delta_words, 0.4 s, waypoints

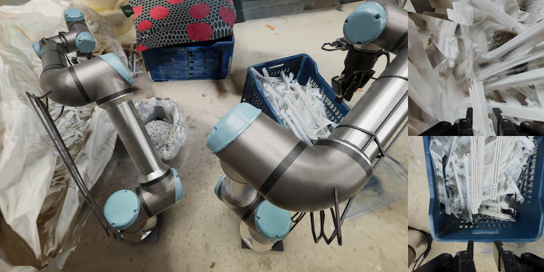R 454 555 483, 9 97 -23, 94 -1 33, 30. L -605 845 911, -19 98 -4, -96 -20 -20, 30. Camera 953, 0 85 52, 100 0 0

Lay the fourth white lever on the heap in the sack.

R right 0 close 1 L up 47 tipaway 0 open 1
